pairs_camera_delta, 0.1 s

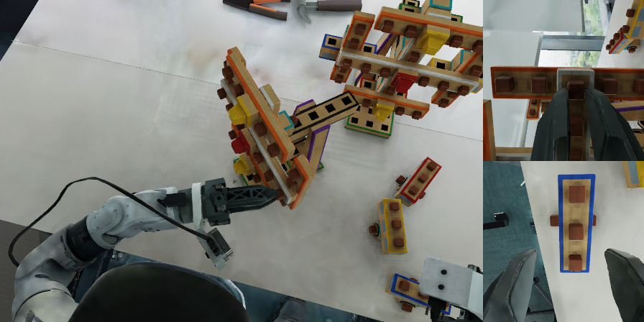R 307 212 545, -16 32 93, 39 -85 36, 55. L 42 51 516, 99 -11 3, 2 37 93, 13. Camera 687, 0 -38 -92

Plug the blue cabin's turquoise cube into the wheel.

R: position x=-2 y=+0 z=+9 rotation rx=+0.6 ry=+0.0 rz=-0.2 grip=+1 | L: position x=+0 y=+0 z=+0 rotation rx=-0.1 ry=+0.1 rz=+0.0 grip=-13
